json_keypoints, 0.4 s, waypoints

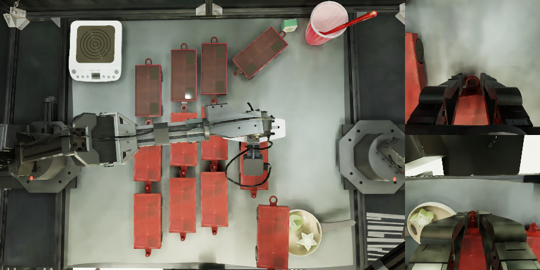R -294 -155 125, 1 -2 -100, 2 100 -2, 8. L 77 -126 48, 1 -14 -99, 3 -99 14, 21. Camera 2 -6 850, 7 3 -100, 0 -100 -3
{"right": {"points": [-295.1, -152.4, 244.7, -294.7, -169.0, 125.0, -294.0, -140.5, 124.4]}, "left": {"points": [76.1, -108.9, 166.4, 77.5, -145.9, 50.5, 76.5, -105.3, 44.8]}}

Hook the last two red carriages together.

{"right": {"points": [-295.3, -133.0, 204.8, -296.3, -143.0, 84.8, -296.7, -123.0, 84.8]}, "left": {"points": [78.0, -110.1, 162.9, 78.0, -139.0, 46.0, 77.5, -119.3, 42.8]}}
